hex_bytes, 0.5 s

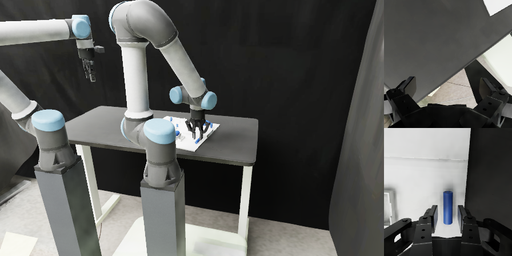R 26 543 1196, 0 100 0, 93 0 -38, 28. L -531 258 1304, -1 100 3, 56 3 -83, 85. Camera 585, 0 38 92, 100 1 0

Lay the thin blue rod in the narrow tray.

8077FE83A800800800AB7800800800800800800000
